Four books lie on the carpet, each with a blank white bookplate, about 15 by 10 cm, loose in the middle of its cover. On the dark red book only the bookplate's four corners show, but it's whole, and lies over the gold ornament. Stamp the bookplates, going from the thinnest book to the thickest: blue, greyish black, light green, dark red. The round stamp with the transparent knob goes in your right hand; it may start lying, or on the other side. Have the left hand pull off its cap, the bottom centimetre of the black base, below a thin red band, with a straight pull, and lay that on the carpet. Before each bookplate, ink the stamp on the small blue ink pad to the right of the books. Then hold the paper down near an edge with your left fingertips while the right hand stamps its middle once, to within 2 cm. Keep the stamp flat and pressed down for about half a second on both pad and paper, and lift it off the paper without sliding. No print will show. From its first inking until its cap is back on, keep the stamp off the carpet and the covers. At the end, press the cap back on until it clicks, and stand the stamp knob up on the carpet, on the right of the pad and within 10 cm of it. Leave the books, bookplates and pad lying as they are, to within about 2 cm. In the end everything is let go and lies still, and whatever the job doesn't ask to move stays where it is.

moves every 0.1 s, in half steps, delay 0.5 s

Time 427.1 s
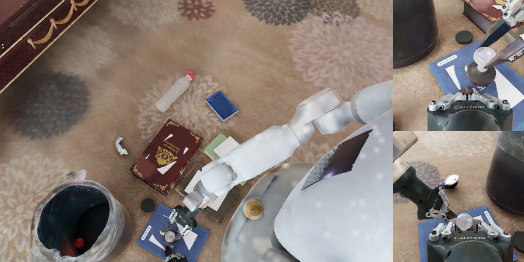C564 R469758271448570452432499573033e586670340 L466777265469576557588501547000e501650166

R504514502 L507508492
R502514503 L507508492
R503508500e493496508 L508508494
R504508502e493494511 L508508494
R508512504 L508508491
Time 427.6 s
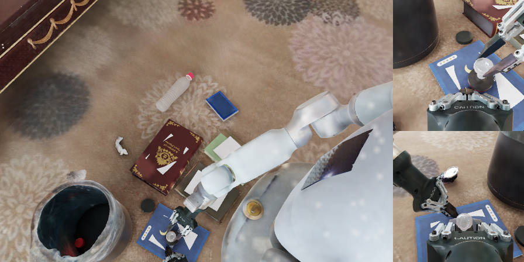C564 R470765271448571452432500573033e585670338 L466777265469576557588501547000e501650166

R506510508 L507508492
R506510508 L508508494
R506508508 L508508494
R506508508 L507508492
R506508508 L507508492
